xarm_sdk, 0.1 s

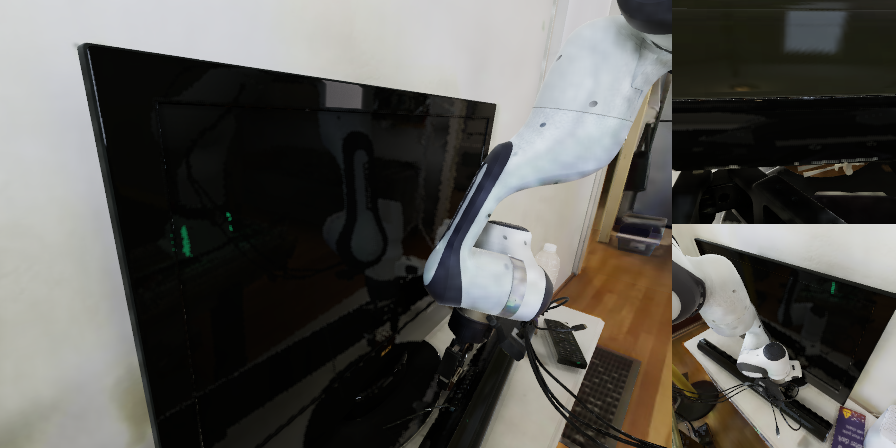R 503 -66 12, 13 12 -99, -29 95 7, 88. Camera 187 448 524, 78 -54 -31, -57 -82 1
arm.set_servo_cartesian([502.7, -66.5, 11.6, 175.7, 8.8, -163.8])
arm.set_gripper_position(850)

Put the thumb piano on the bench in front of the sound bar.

arm.set_servo_cartesian([503.8, -66.3, 12.8, 175.8, 8.9, -163.5])
arm.set_gripper_position(812)
